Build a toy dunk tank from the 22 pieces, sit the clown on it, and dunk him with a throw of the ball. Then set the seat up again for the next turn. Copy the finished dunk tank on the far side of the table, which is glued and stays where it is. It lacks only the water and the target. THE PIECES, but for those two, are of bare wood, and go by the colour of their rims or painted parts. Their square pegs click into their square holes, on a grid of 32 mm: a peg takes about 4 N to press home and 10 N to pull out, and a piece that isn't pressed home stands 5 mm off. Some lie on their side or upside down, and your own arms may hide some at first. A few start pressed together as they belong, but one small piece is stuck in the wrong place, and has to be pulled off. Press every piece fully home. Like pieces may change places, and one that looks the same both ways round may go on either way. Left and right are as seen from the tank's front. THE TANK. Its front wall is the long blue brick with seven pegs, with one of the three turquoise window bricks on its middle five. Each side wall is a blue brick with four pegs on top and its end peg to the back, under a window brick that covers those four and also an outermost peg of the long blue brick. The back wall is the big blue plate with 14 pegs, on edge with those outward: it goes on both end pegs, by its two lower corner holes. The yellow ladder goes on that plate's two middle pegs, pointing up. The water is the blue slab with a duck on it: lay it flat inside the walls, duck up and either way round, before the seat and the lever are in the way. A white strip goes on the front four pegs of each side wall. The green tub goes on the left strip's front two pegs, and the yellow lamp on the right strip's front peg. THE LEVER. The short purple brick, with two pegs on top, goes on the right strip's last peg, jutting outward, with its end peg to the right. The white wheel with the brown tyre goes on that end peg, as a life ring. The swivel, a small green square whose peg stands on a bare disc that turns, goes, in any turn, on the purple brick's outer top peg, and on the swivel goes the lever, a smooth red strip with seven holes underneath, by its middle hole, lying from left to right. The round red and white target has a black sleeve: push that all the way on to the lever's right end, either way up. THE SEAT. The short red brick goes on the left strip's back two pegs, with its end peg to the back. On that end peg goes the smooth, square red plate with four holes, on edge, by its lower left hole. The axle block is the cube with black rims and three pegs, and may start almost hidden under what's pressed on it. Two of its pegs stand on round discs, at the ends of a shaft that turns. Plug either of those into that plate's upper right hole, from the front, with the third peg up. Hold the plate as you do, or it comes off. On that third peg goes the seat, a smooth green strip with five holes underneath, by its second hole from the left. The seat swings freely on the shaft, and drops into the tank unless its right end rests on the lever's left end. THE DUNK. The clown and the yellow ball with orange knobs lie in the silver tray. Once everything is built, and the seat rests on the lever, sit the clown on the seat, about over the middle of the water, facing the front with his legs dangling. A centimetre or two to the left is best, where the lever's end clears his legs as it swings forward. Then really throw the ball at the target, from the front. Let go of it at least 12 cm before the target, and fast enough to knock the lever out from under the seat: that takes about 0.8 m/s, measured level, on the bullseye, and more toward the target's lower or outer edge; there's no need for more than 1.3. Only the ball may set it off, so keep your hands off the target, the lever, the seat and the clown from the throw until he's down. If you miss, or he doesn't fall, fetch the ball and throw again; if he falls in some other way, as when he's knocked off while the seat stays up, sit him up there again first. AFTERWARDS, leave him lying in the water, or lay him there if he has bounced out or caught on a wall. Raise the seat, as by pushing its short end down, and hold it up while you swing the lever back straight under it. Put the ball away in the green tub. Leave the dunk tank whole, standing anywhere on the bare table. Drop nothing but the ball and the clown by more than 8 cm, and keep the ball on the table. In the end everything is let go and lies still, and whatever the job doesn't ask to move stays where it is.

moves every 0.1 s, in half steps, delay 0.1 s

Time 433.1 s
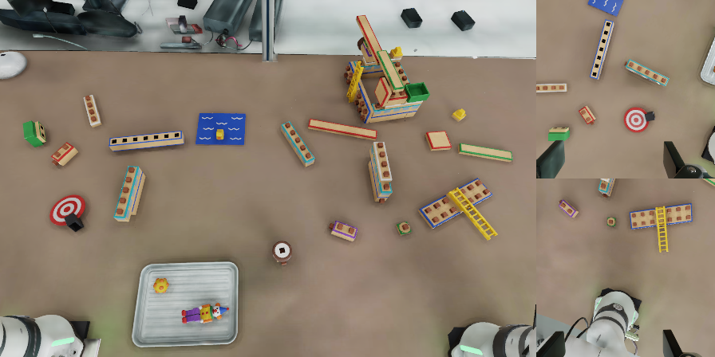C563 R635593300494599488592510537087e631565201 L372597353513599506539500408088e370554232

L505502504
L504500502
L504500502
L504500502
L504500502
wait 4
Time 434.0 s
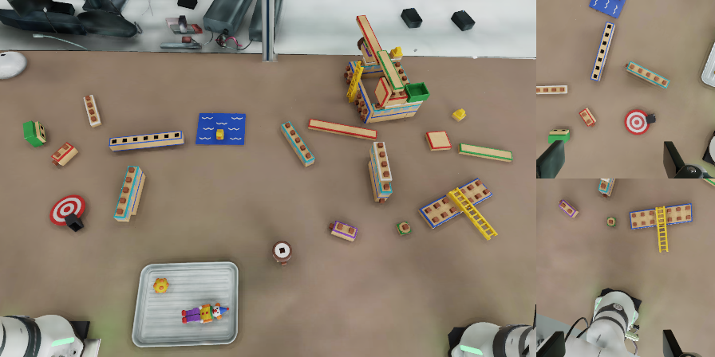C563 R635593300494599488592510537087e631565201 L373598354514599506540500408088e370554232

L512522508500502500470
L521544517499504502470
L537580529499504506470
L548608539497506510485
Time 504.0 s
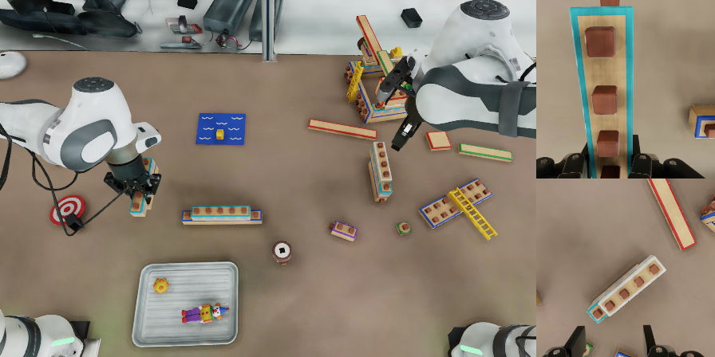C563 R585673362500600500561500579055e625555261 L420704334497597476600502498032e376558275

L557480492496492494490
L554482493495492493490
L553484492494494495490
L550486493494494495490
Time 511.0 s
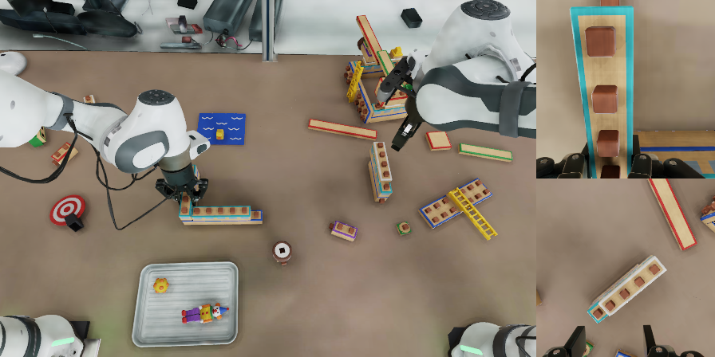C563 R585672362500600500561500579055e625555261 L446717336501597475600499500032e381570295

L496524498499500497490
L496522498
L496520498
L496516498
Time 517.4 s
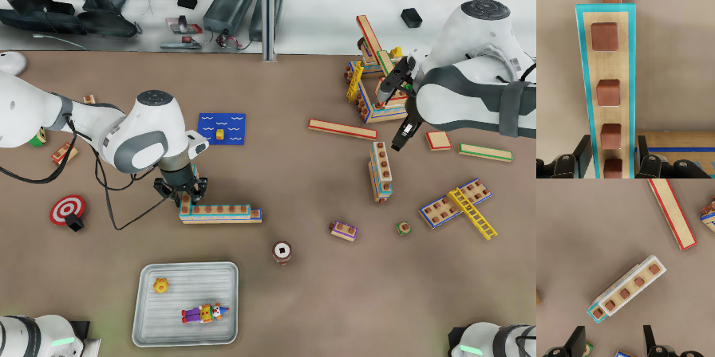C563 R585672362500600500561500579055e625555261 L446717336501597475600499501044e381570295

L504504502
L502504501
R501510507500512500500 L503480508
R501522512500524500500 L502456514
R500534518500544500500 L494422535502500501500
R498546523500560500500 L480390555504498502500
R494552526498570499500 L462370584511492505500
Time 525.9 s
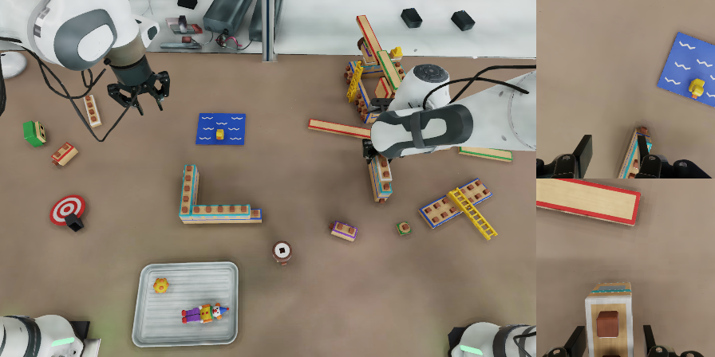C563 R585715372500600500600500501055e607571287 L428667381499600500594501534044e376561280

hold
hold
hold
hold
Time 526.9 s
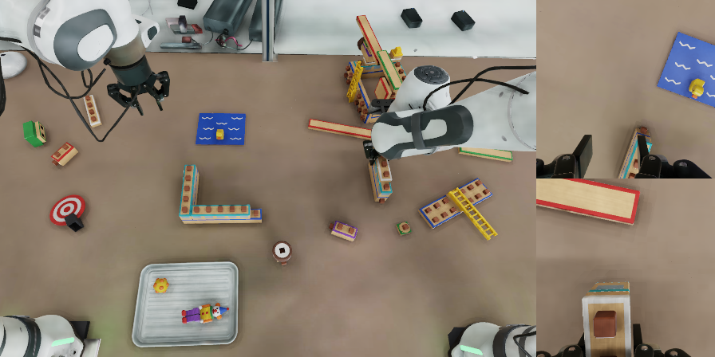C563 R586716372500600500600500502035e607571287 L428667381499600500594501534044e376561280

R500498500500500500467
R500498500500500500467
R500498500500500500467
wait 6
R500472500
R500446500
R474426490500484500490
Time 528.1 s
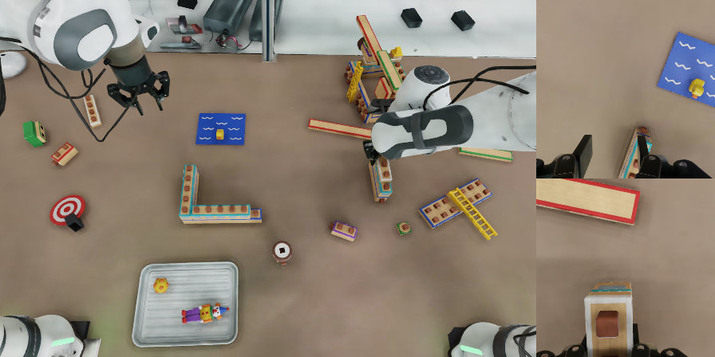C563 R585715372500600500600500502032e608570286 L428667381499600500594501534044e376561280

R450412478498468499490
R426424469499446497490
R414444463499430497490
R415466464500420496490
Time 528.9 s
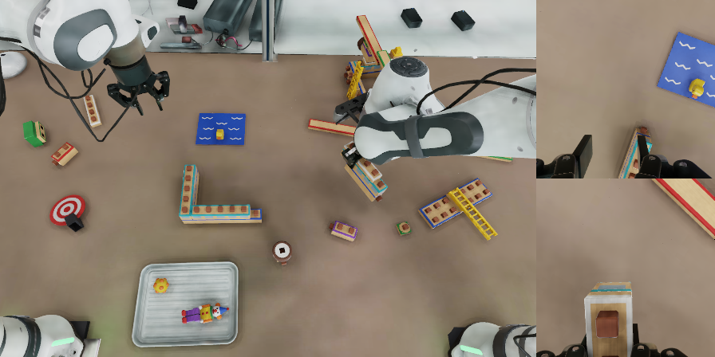C563 R563703363496600500582503558032e608566279 L428667381499600500594501534044e376561280

R441482485501414494490
R443486488502414492490
R445488489503416493490
R448490493503416493490
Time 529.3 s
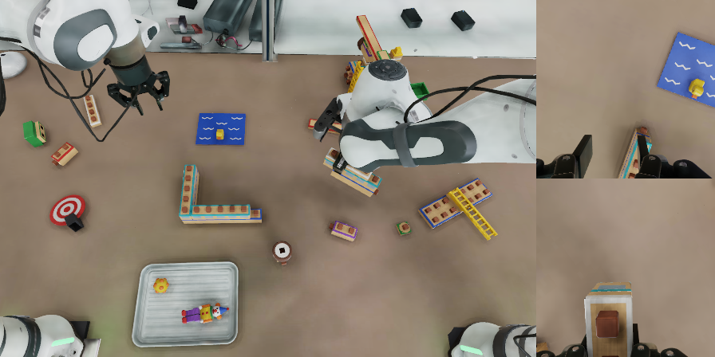C563 R553702360496600499553503584032e607566278 L428667381499600500594501534044e376561280

R447492495503416493490
R449494495502416492490
R445496498502416492490
R445500500502416492490
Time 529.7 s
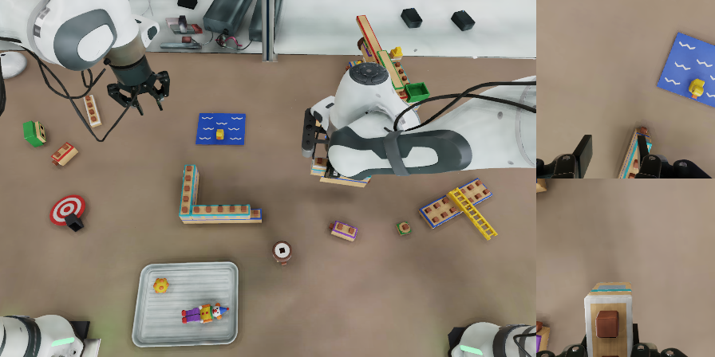C563 R543699355496600499507501600032e606566278 L428667381499600500594501534044e376561280

R443502499503416493490
R443502499503416493490
R443502499503416493490
R440500500503416493490
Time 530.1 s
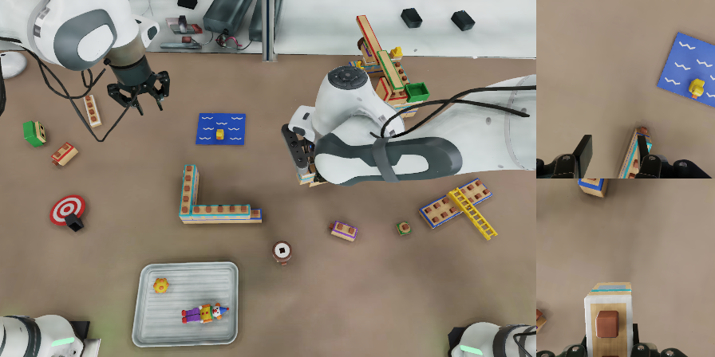C563 R533698351496600499463499593032e604568279 L428667381499600500594501534044e376561280

R437498501503416495490
R436498500503416495490
R434500499503416493490
R430500497505416494490
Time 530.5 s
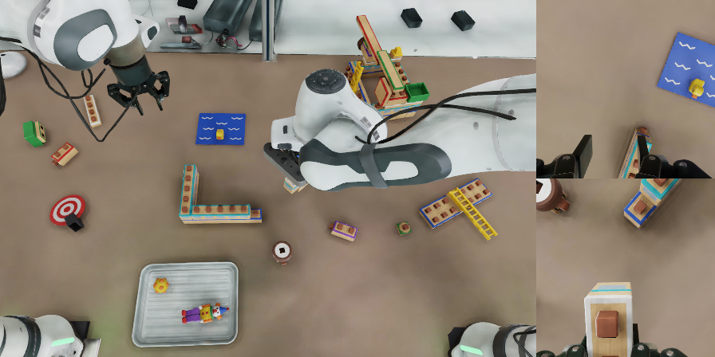C563 R523697348496600498427498568032e602569280 L428667381499600500594501534044e376561280

R424500497505418494490
R416502495504418495490
R410502494504418495490
R411522495504430495490
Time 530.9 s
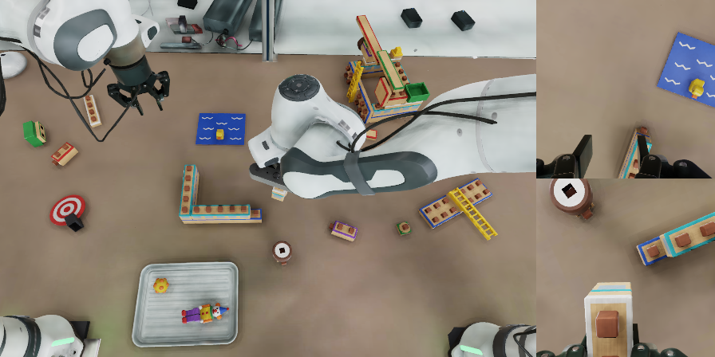C563 R511696343496600498405497530032e598573283 L428667381499600500594501534044e376561280

R414540494503442493490
R439568502503464493490
R460586510503480493490
R479582516505492494490
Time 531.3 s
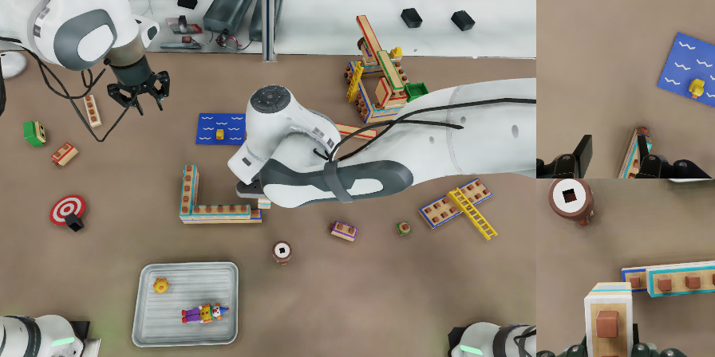C563 R500701339497600497400497503032e593578286 L428667381499600500594501534044e376561280

R486568520506496496490
R491542524506498496490
R491520522506498496490
R494514517506498496490
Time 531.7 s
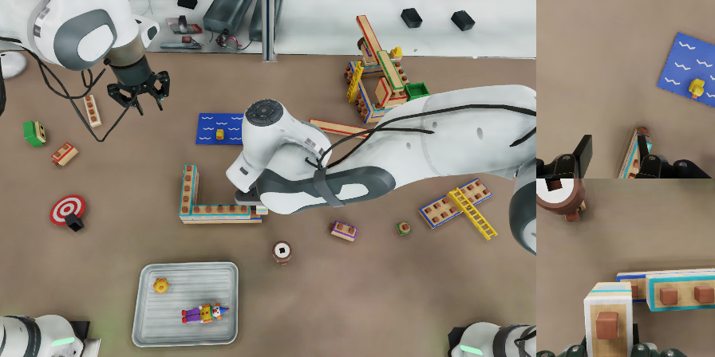C563 R499709339497600496400497501032e590583289 L428667381499600500594501534044e376561280

R493510519506498496490
R493508519508498497490
R493508519508498497490
R494508517506498496490
R494508517507498495490
R496510518507498495490
R496510518507498495490
R496510518507498495490
R496510518507498495490
R496510518507498495490
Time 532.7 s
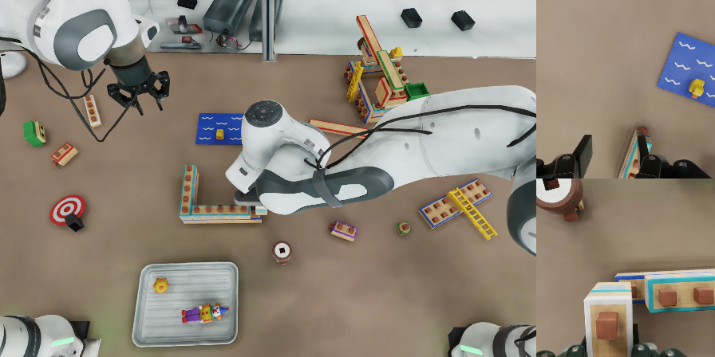C563 R498710339497600497400497500032e590584290 L428667381499600500594501534044e376561280

R497508516506500496490
R499506511
R500502504
R503500504
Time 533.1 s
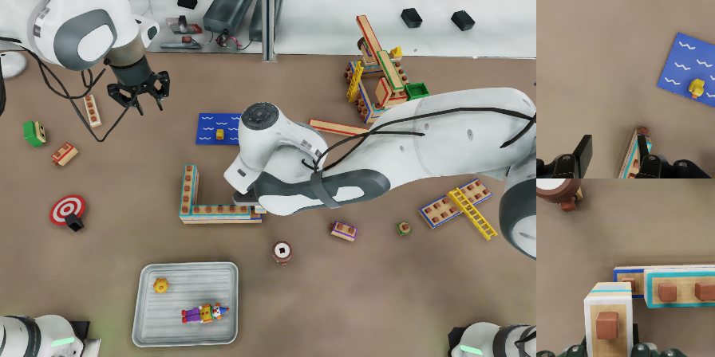C563 R497711341498600499400498498032e589585290 L428667381499600500594501534044e376561280

R503498504
R503498504
R504498502
hold
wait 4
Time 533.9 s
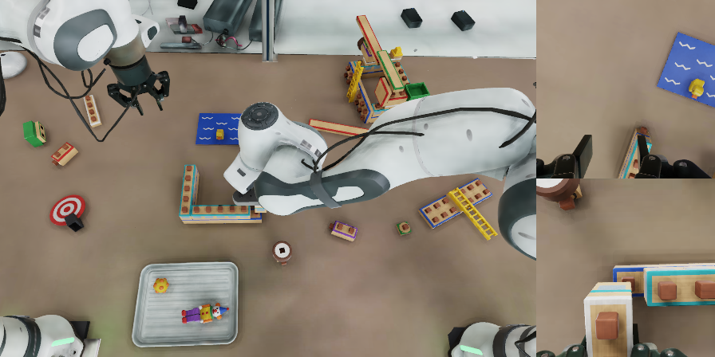C563 R497711341498600499400498499032e589585290 L428667381499600500594501534044e376561280

hold
hold
R497498496
R495498493
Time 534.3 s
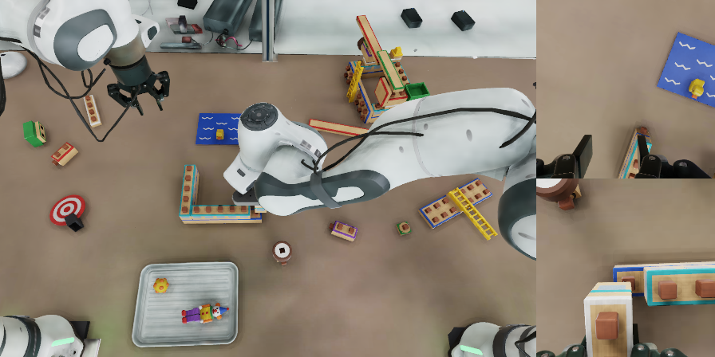C563 R498711341498600500400498500032e589585290 L428667381499600500594501534044e376561280

R489498490
R487498489503498499490
R486498491
R486500491
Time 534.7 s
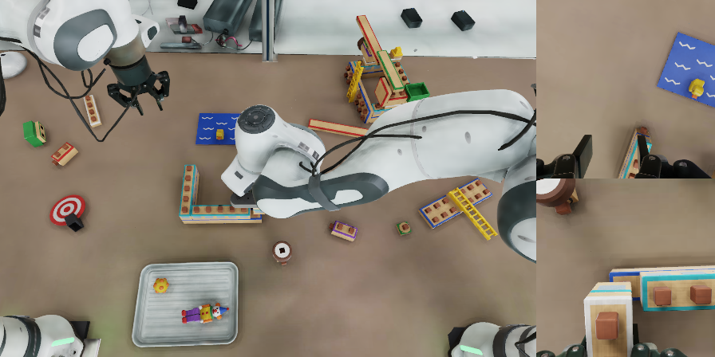C563 R496711340499600500400499499032e588585290 L428667381499600500594501534044e376561280

R486500491503498499490
R486500491
R491502496
R494502499
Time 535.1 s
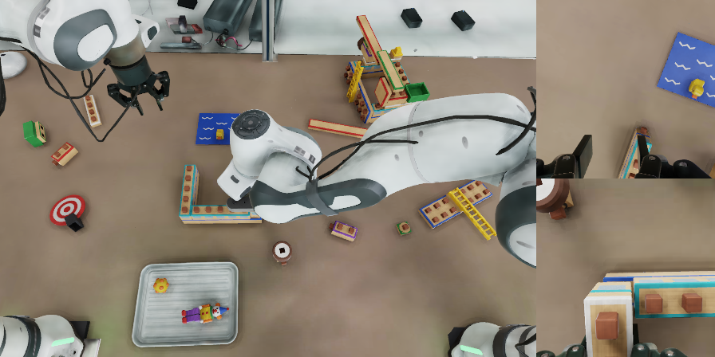C563 R494711338499600502400499498032e587585289 L428667381499600500594501534044e376561280

R496502500
R497502501
R497502501
R497502501
R497502501
R497502501
R497502501
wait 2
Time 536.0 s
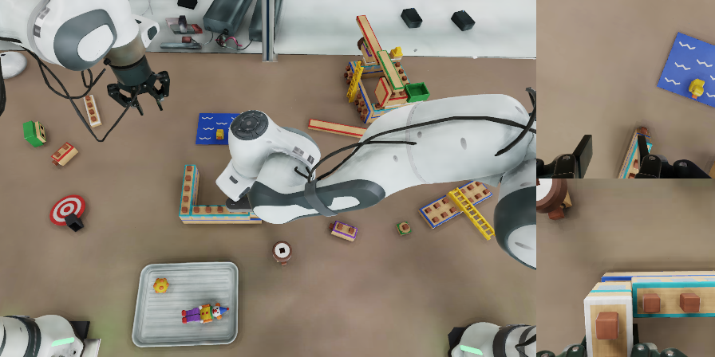C563 R494711338499600502400499498032e587585289 L428667381499600500594501534044e376561280

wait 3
R499504497
R498510495502500501490
R498514495
R498518495
R497516496
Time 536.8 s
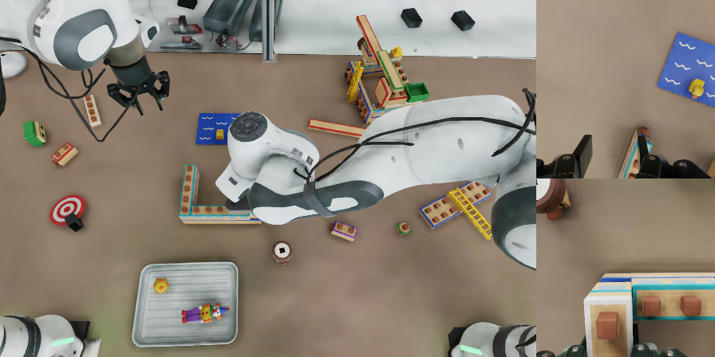C563 R494712338500600502400500498032e586586289 L428667381499600500594501534044e376561280

R499514497
R499510497
R500506496
R495504502
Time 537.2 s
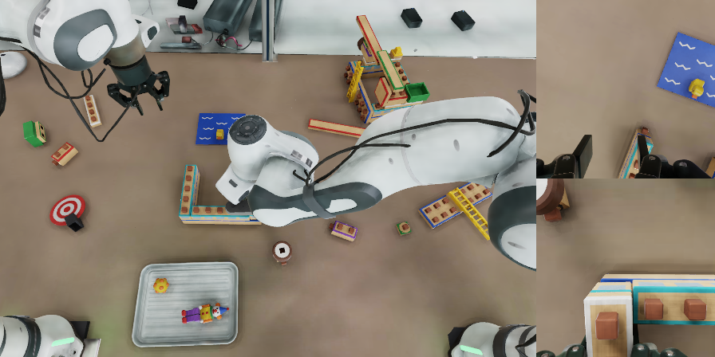C563 R494713338500600502400500498032e586587289 L428667381499600500594501534044e376561280

R489504508
R499504506
R512504503
R504504495
R494502488
R493502497
R490502506
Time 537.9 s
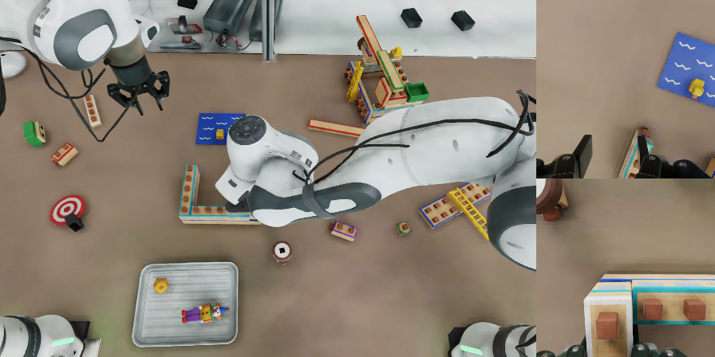C563 R494713337500600502400500498032e586587289 L428667381499600500594501534044e376561280

R497506505
R501508503
R504516502
R504522500
R506530501
R506536501
R509542500499502502490
R510542498
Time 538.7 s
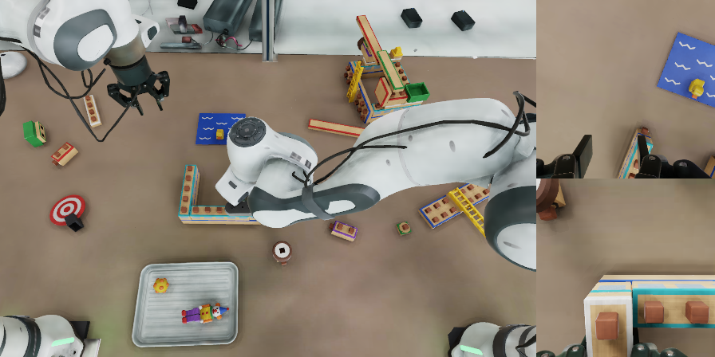C563 R494715338500600502400500498032e585588289 L428667381499600500594501534044e376561280

R511538496
R509538495
R509534495
R509534495
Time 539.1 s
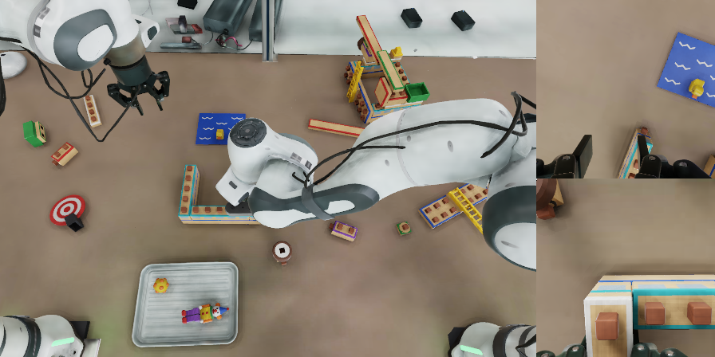C563 R494715338500600502400500499032e585588290 L428667381499600500594501534044e376561280

R508526497
R505520498
R504512500
R503506499501500503490
R503506499
R503506499
R503506499
R503506499
R503506499
R503506499
R503506499
R503506499
R503506499
R503506499
R503506499
R503506499
R503506499
R504512497
R506520496499500502490
R507526495
R508534493500502500490
R508540493
R509546491498502499490
R509546491
R509544491
R509544491
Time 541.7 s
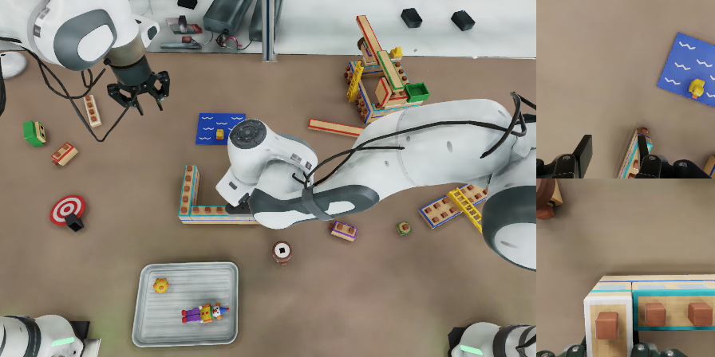C563 R494716338500600503400500499032e585588290 L428667381499600500594501534044e376561280

R509544491
R506534492
R505524494
R503514495499502502490
R499504497
R499504497
R499504497
R499504497
R499504497
R499504497
R499504497
R499504497
R499504497
R499504497
R499504497
R499504497
R499504497
R499504497
R499502497
R499500497
R499500497500500500514
R499500497500500500511
R499500497500500500511
R499498497500500500505
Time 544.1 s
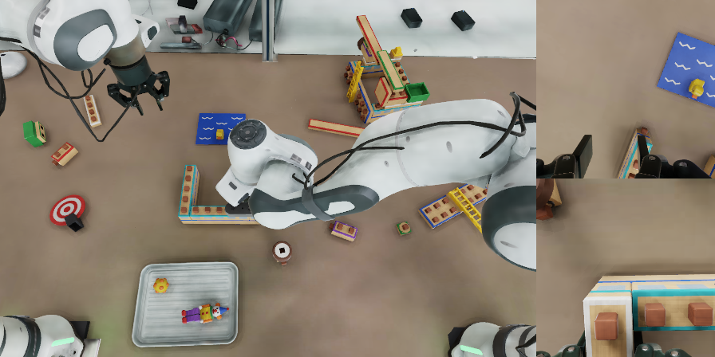C563 R494716338500600503400500500041e585588290 L428667381499600500594501534044e376561280

R501492498
R500488500
R500488500
R500488500
R500488500
R500488500
R500488500
R502488501
R502488501
R504488502
R504488502
R504490502
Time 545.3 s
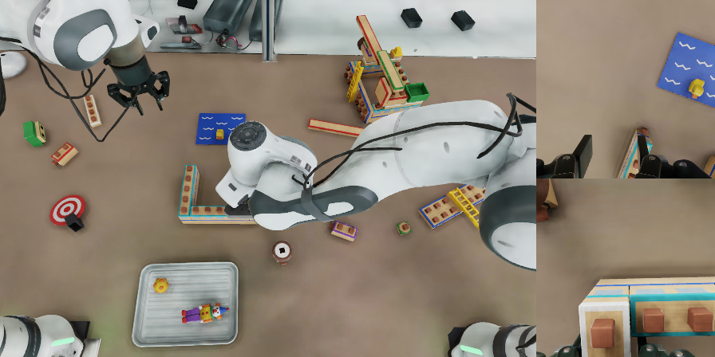C563 R493717337499600502400499500043e585589290 L428667381499600500594501534044e376561280

R504492502
R504494500
R505498498
R505498498
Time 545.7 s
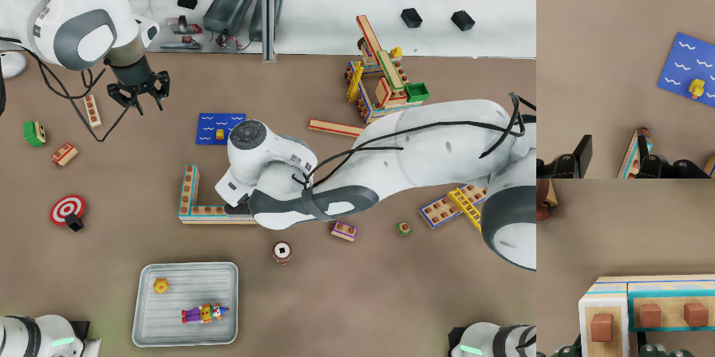C563 R493716338499600503400499500043e585588290 L428667381499600500594501534044e376561280

R505498498
R505498498
R505498498
R505498498
R505498498
R505498498
R505498498
R503500499
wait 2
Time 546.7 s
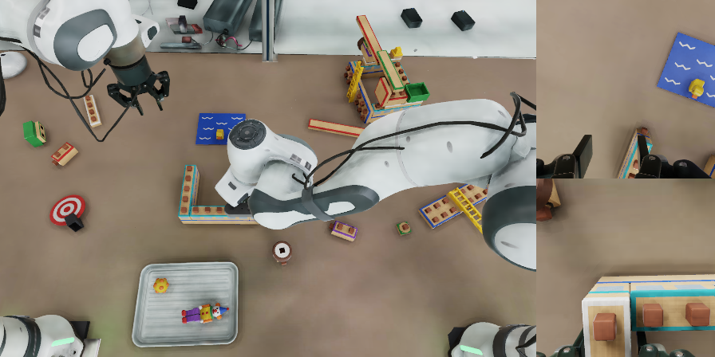C563 R493716338500600503400500500043e585588290 L428667381499600500594501534044e376561280

hold
R503474499 L521516512500504500500
R502448496 L540532524500508500500
R511402501499504502500 L575560543500520500500
R521368503499510502500 L603584563500530500500
R556358513496524503500 L627602581497538501500
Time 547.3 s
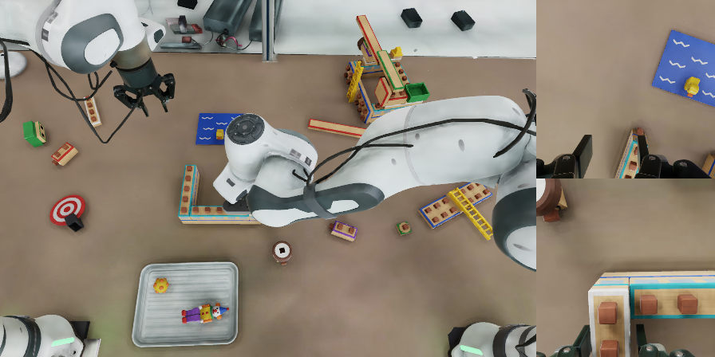C563 R493711338500600504400500499043e586586288 L431669381500600501595500531044e377562282

R587362517494538504500 L638614591497542501500
R626396525494552504500 L636618596497540501500
R648426529493560505500 L625616596499538502500
R662456532493564505500 L595608584498528504500
